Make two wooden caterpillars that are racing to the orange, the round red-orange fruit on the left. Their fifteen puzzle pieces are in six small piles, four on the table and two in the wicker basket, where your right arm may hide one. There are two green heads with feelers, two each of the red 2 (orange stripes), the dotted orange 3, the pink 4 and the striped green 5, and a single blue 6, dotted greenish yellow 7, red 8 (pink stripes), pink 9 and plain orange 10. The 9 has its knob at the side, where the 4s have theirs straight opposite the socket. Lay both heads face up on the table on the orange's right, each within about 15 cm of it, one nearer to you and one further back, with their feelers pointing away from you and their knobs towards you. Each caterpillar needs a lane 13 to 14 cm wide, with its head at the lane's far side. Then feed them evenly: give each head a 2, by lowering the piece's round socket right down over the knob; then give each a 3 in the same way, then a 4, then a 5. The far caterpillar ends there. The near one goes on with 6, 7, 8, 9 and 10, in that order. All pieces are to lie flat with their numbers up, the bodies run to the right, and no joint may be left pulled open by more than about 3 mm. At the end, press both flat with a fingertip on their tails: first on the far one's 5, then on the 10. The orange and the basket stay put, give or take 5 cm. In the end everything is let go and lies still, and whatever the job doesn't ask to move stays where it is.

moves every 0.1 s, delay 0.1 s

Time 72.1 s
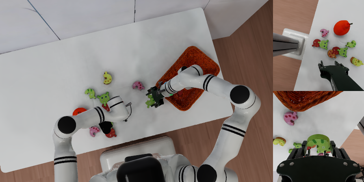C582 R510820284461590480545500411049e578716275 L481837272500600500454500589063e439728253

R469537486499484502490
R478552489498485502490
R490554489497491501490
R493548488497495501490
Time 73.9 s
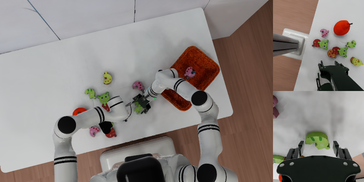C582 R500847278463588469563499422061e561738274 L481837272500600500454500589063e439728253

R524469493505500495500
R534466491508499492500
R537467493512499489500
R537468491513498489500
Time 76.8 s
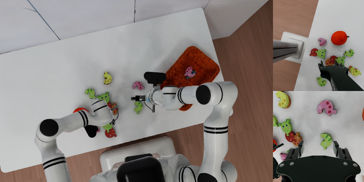C582 R499827289466594508594534506062e555704278 L467838268500600499454500589063e426726250

R466509521517476502500
R464508520518476501500
R468511521520477498500
R470512521521478497500
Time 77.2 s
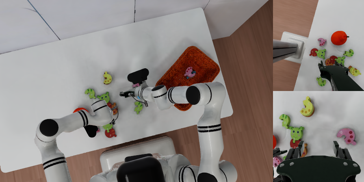C582 R485830300460589521585527546062e549712278 L467838268500600500454500589063e426726250

R468512520520479496500
R466513522520481495500
R461513522516485496500
R461515521511489496500
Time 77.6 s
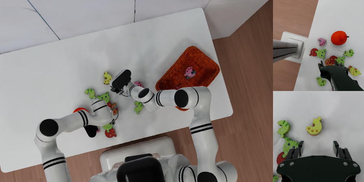C582 R472835311459584535570505571062e539722275 L467838269500600500454500589063e426726250

R468512513506493498500
R474508503502496501500
R487506499
R493501498
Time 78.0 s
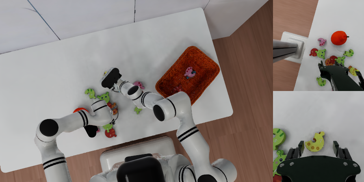C582 R463839315458583537566500575062e526726269 L467838269500600500454500589063e426726250

R497499498
hold
hold
Re509504504
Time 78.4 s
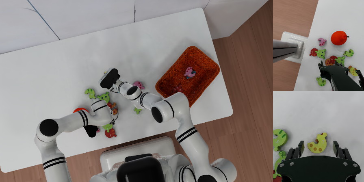C582 R463839315458583537565500576062e527728269 L467838269500600500454500589063e426726250

Re521512509
R505502502499503500500e528519509
R505502502e529524507
R509504503499503499500e529528503
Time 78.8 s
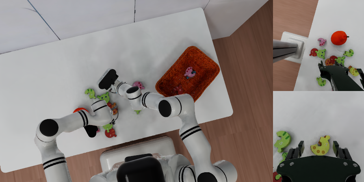C582 R459837313455582536563501577062e532731271 L467838269500600500454500589063e426726250

R515506506499503498500
R517507507500502497500
R511501508501501497500
R506500506
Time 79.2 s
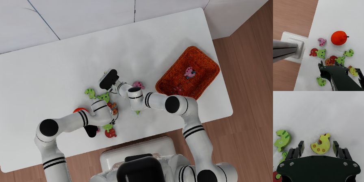C582 R462839314457583536565500576062e537736272 L467838269500600500454500589063e426726250

R502499503
R498498501
R497498500
R499498500
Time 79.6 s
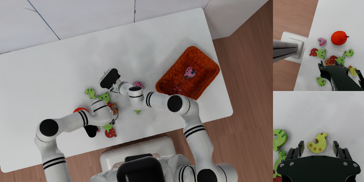C582 R463839315458583537566500576062e538737272 L467838269500600500454500589063e426726250

R500499500
hold
hold
hold
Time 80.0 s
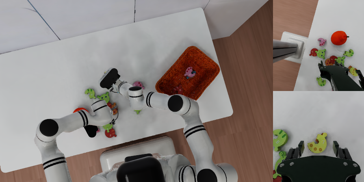C582 R463839315458583537566500575062e538737272 L467838269500600500454500589063e426726250

R499505500
R498510500
R496513499
R496514499
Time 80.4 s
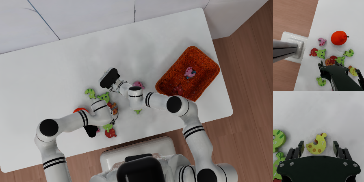C582 R462842316458583537566499576062e536740270 L467838269500600500454500589063e426726250

R496512499
R496511499
R496508500
R496507500
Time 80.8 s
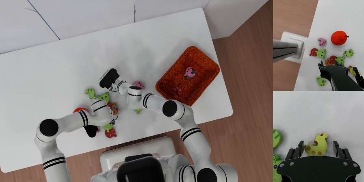C582 R461846317458583537565499576062e534744267 L467838269500600500454500589063e426726250

R497504500499500501495
R498502498499501501495
R499500499500501501477
R499500499501499500480
